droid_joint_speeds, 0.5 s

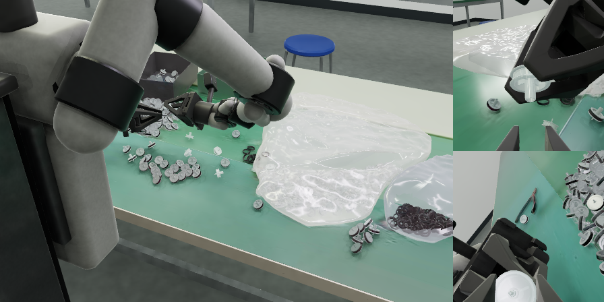R joints -45 26 -71 -68 87 10 -53, 459 66 135, 7 100 -6, 62 -9 -78, 21. L joints -14 50 -51 -83 46 -45 -36, 443 97 109, 47 -88 5, -88 -47 -1, 14. Camera -441 -506 692, 76 34 -55, 41 -91 0

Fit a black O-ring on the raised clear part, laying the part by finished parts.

[0.00, 0.00, 0.00, 0.00, 0.00, 0.00, 0.00, 0.83, -0.03, 0.02, -0.02, -0.07, -0.01, 0.03, 0.08, 0.77]
